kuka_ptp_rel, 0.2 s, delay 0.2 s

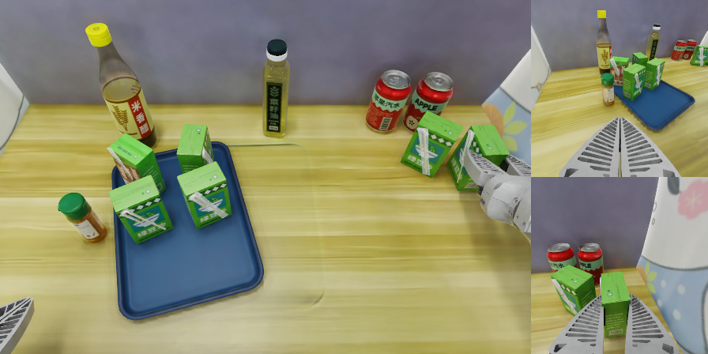R joints -82 -1 -3 -132 11 -58 -18, 595 -240 71, 87 -11 -48, -12 -99 0, 41. L joints 128 16 -53 -135 -28 28 -46, 334 414 95, 80 -28 -53, -33 -94 0, 0. Camera 208 121 556, 58 0 -82, 1 -100 0

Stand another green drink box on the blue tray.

R: PTP_REL {A1 1.74, A2 0.64, A3 0.35, A4 -2.97, A5 0.41, A6 -4.77, A7 -0.64}
R: GRIP(33.0)
